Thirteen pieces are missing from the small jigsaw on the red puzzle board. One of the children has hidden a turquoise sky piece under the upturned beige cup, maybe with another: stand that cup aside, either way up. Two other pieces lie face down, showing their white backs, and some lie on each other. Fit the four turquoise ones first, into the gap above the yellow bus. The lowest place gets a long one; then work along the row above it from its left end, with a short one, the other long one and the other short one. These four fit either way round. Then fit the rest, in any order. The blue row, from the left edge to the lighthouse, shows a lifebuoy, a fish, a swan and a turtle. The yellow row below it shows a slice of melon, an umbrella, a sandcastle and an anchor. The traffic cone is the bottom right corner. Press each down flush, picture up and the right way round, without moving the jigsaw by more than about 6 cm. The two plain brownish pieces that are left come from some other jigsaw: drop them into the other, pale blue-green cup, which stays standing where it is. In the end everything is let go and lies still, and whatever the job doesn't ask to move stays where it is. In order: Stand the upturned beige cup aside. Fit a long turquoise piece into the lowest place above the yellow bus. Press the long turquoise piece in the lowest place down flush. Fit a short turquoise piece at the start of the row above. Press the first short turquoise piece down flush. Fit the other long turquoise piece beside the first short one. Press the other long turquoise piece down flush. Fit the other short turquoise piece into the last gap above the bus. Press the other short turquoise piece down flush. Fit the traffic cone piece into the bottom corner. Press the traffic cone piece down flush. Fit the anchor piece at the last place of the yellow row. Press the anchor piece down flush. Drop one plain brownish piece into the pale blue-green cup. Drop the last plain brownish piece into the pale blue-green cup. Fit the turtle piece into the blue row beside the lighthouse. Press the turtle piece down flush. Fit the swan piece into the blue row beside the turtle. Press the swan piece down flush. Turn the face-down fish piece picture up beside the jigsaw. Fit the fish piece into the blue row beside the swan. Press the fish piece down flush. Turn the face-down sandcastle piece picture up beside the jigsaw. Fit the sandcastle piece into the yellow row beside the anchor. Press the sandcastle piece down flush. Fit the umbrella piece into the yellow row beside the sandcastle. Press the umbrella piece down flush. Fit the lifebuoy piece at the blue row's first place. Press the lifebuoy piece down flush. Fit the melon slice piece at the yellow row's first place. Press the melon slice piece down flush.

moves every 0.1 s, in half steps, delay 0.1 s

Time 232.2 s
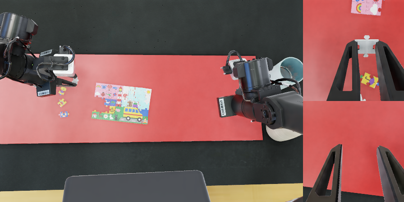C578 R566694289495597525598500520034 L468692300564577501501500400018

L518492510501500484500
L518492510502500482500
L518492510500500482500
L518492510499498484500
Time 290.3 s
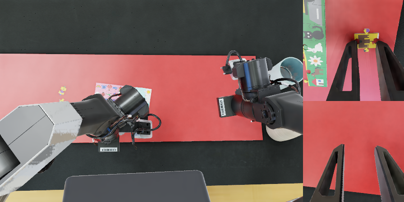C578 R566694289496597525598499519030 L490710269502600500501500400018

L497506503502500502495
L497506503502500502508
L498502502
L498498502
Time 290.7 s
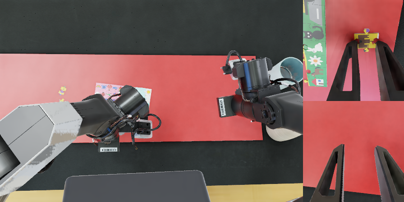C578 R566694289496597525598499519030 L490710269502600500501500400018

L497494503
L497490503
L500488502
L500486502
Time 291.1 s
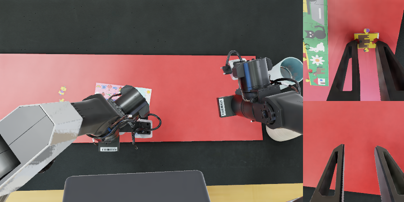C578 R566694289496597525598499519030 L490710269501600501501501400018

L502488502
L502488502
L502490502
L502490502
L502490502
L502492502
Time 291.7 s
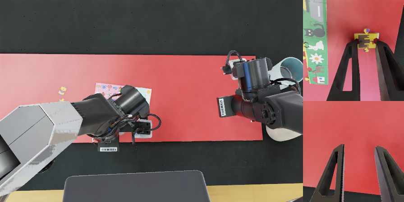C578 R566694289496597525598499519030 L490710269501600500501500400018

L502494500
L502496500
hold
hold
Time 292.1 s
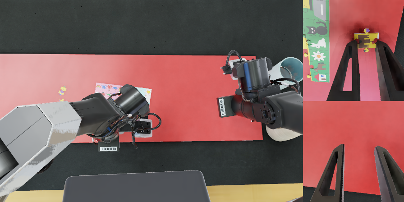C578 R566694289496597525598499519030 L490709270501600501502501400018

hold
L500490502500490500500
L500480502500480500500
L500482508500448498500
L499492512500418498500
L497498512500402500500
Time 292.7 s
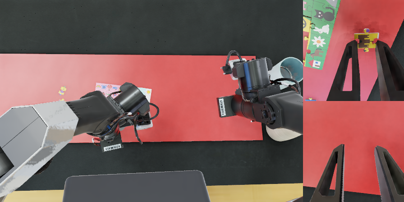C578 R566694289496597525598499519030 L490706270501600501531500405018

L495502513500396500500
L495502513498396500500
L495504513498396500500
L495504513500396500500
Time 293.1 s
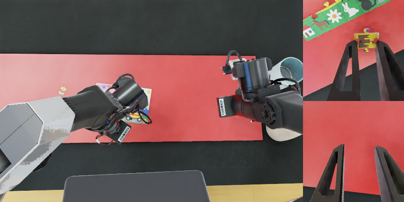C578 R566694289496597525598499519030 L489705273501600502589499455018

L496506511498396500500
L496504511498396500500
L495504513498396502500
L496506511498396502500
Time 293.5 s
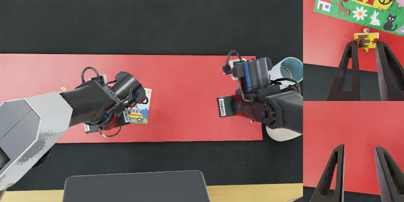C578 R566694289496597525598499519030 L488705276501600502595498533018

L495506513498396500500
L494506511498398500500
L494506511500398500500
L496506509500420500500
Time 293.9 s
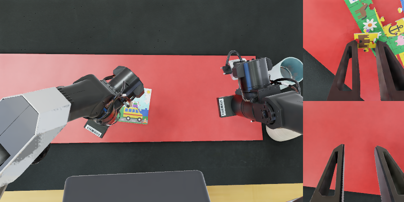C578 R566694289496597525598499519030 L487705278501600502543498590018

L498506508498442500500
L501510513498470500500
L501514515498492502500
L503518517
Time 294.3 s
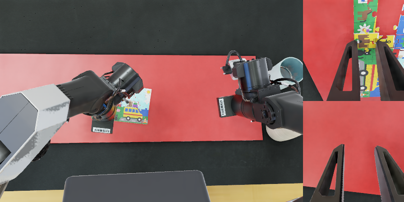C578 R566694289496597525598499519030 L487706281501600502509498600018

L503518517
L501516513
L501512506
L500508500
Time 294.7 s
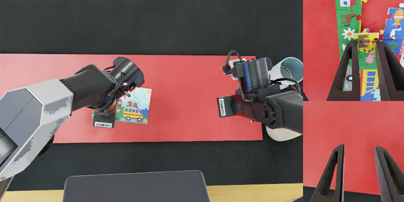C578 R566694289496597525598499519030 L488707284501600502508498600018

L500506500
L498506498
L498506498
L498506498
L498504498
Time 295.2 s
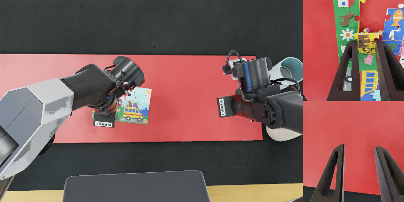C578 R566694289496597525598499519030 L488708284501600501509498600018

hold
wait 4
L501504506
L501506513
L502506511
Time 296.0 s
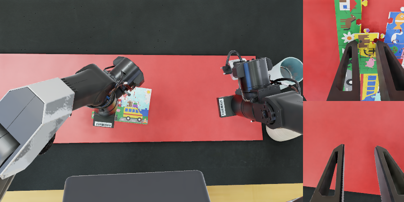C578 R566694289496597525598499519030 L488709284501600501509499600018

L501502504
hold
hold
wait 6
L500500500500500500514
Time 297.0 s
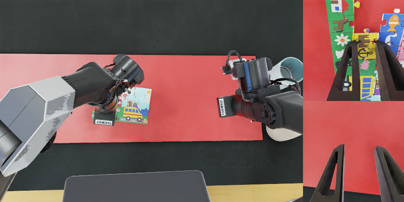C578 R566694289496597525598499519030 L488709285501600501509499600018

L500500500500500500505
hold
hold
hold
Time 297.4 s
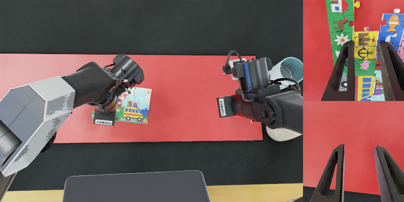C578 R566694289496597525598499519030 L488709285501600501509499600024

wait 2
L500498500
L502496502
L502494502
L502494502502500498500
hold
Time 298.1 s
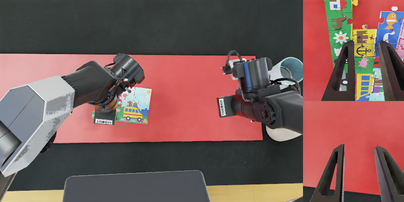C578 R566694289496597525598499519030 L488709286501600501509499600023

hold
hold
hold
hold
hold
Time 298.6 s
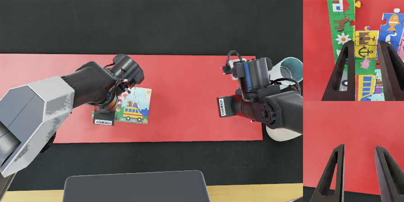C578 R566694289496597525598499519030 L488709285500600501509499600023

hold
L495500505500500500482
L490500510500500500482
L491506506498500500493
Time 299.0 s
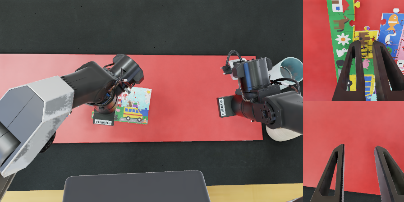C578 R566694289496597525598499519030 L487709285500600501509499600007

L494512501498498502500
L497514495
L497514495497500503500
L497512495
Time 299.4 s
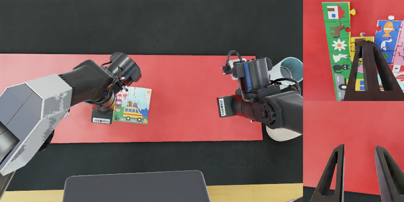C578 R566694289496597525598499519030 L486709286501600500509499600002

L498508498
L500506498
L500504500
L500504500
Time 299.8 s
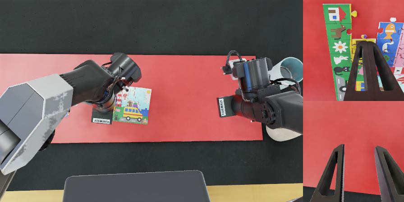C578 R566694289496597525598499519030 L486710286500600500509500600002

hold
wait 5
L502494500502500498500
L503486505505500497500
L505464513508498493500
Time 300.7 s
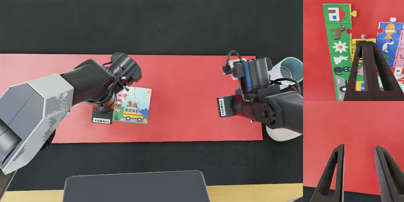C578 R566694289496597525598499519030 L486710286500600500509500600002

L506444520512498490500
L500450518510508490500
L493468513506518493500
L470484514502550498500
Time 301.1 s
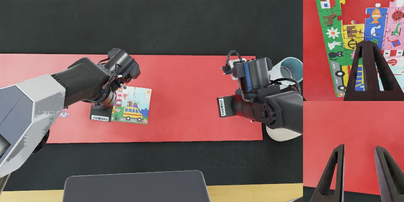C578 R566694289496597525598499519030 L487704288504600504513496599002

L452492514500580500500
L437490519500592502500
L434486521502598502500
L432486520502600500500
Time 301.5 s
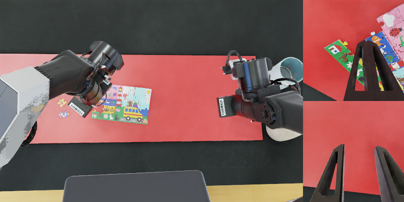C578 R566694289496597525598499519030 L477705290503600501569497572002

L433488518502598500500
L432488520502598500500
L432488520504600501500
L439492518504588501500
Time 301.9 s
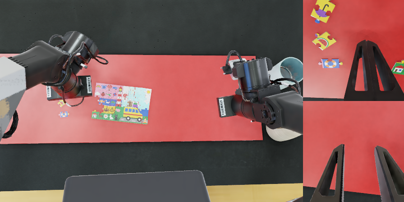C578 R566694289496597525598499519030 L464705293501600498600499502002

L448494515504572501500
L469504512504542499500
L484514507504514499500
L495512503
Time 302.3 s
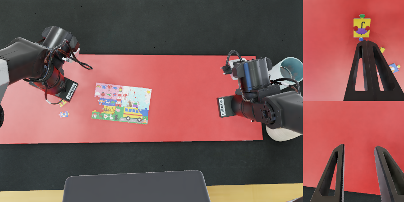C578 R566694289496597525598499519030 L456706296500600500591500460002

L500508502
hold
hold
L500494502
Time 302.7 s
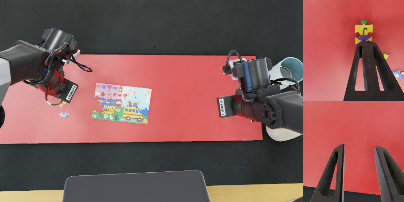C578 R566694289496597525598499519030 L456708296500600500591500459002

L500494502
L500494502
L500496502
L500496502
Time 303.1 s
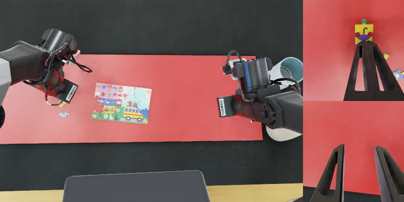C578 R566694289496597525598499519030 L456708295500600500591500458002

hold
hold
hold
hold
L500504502500498500521
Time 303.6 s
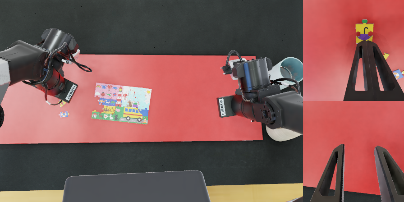C578 R566694289496597525598499519030 L456708296501600500591500458002

L497508503500498500521
L498514502500498500511
L500518500
L500518498
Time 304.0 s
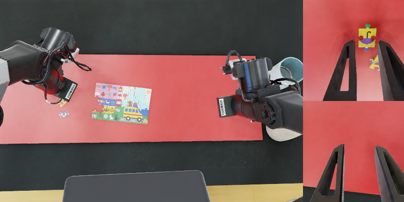C578 R566694289496597525598499519030 L456708297501600502591500459022

L498516498
L498510498
L498506498
L498506498
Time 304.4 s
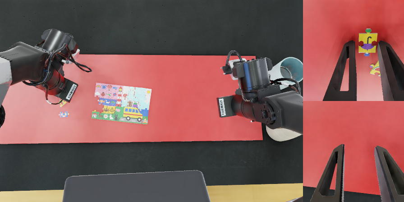C578 R566694289496597525598499519030 L456710297501600502591500459022

L498506498
L498506498
L498506498
L500504498
L500504498
L500504498
L500504498
L500504498
L500504498
L500504498
L500504498498500502495
L500504498498500502495
L498504498500502502495
L498504498500502502495
L497504497500500502495
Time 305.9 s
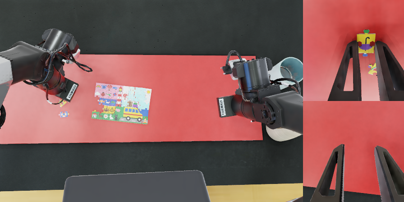C578 R566694289496597525598499519030 L456710297501600501591499459016

L496504499500500502495
L494504499500500502495
L494504499500500502495
L494504499
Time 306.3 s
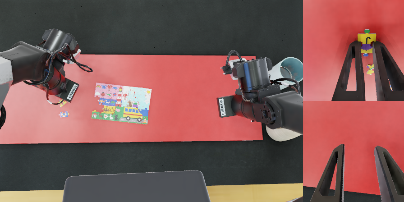C578 R566694289496597525598499519030 L456710297502600501591499459013

L494500499500500502508
L494496499
L494492499
L496486499
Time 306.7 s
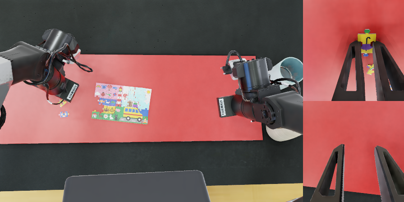C578 R566694289496597525598499519030 L456710297502600501591499459013

L498486502
L497484503
L499484504
L501486506
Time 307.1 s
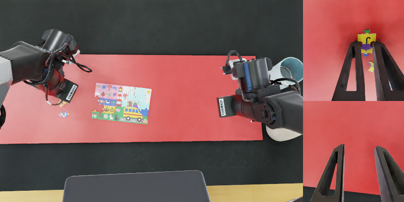C578 R566694289496597525598499519030 L456710296501600500591499459013

L503486507
L503486507
L503486507
L501488504
L501492504
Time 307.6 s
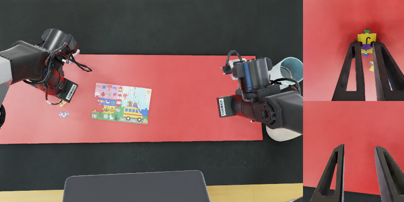C578 R566694289496597525598499519030 L456709296500600500591500459013

L502494502
hold
hold
hold
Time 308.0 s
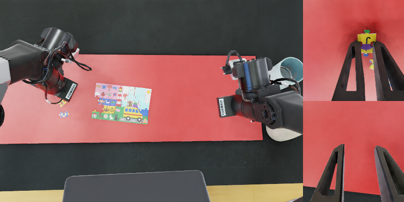C578 R566694289496597525598499519030 L456708297501600501591500459013

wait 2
L502492498500510500500
L505484497500522500500
L518486494500556500500
L527492487500588498500
L535498481500604498500
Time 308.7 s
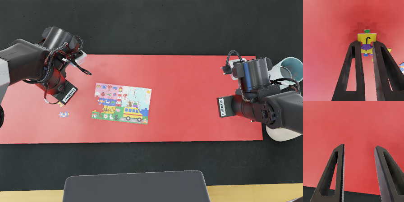C578 R566694289496597525598499519030 L457706296500600501575500433013

L535500481500608500500
L535502479500610500500
L535502479500610500500
L533504478500610500500
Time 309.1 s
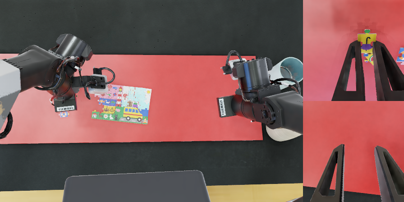C578 R566694289496597525598499519030 L464706292501600501503501400013

L533504478498610500500
L533504478500610502500
L535504481500610500500
L537504479498610500500
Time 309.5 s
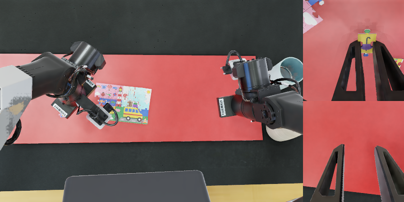C578 R566694289496597525598499519030 L470705289501600501428501431013

L535504481500608500500
L530504482500590500500
L526506485500572500500
L520510494498540502500
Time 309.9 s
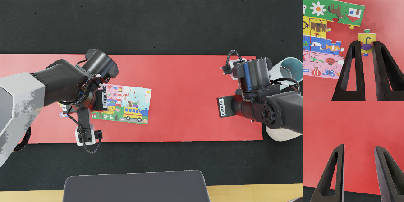C578 R566694289496597525598499519030 L476705285501600501400501496013

L518512500498512502500
L520516504
L520518504
L516516503
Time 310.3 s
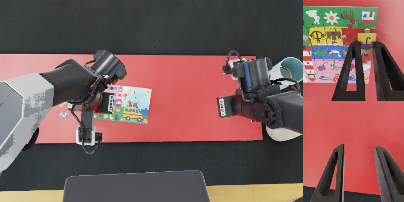C578 R566694289496597525598499519030 L480707286501600501400501507013

L510512500
L505508497
L501506496
L500504498
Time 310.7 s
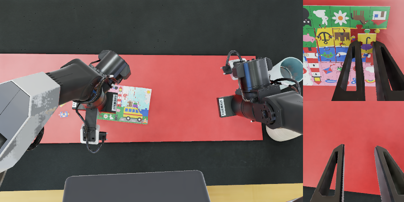C578 R566694289496597525598499519030 L481708286501600501400501508013

L500504498
L500504498
L500504498
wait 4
L506504501
L512506503
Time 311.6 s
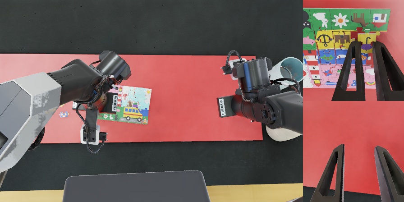C578 R566694289496597525598499519030 L481708286501600500400501508013

L510506502
L504502501
hold
hold
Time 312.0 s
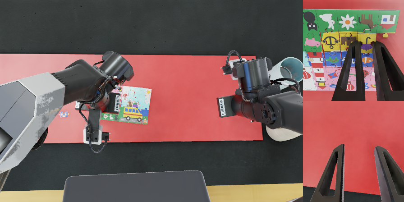C578 R566694289496597525598499519030 L483709286501600500400501508013

hold
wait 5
L500500500500500500514
hold
L500500500500500500496
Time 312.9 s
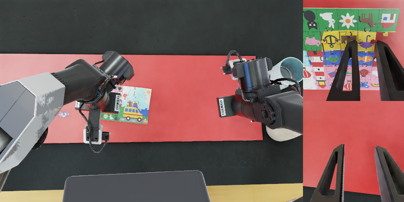C578 R566694289496597525598499519030 L483709286501600500400501508022

L500500500500500500491
hold
hold
hold
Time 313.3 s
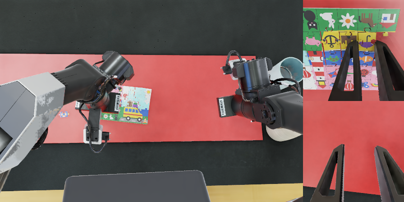C578 R566694289496597525598499519030 L483709286501600500400501508017

hold
L500498502
L500496502
L500494502502500498500
L500494502
hold
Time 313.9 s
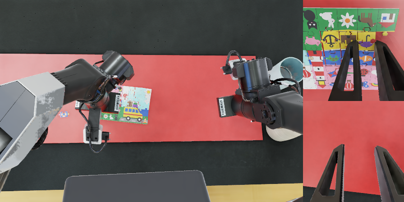C578 R566694289496597525598499519030 L483709286500600500400500508017

L502496502
hold
hold
L502498500500500498489
L504498501500500500489
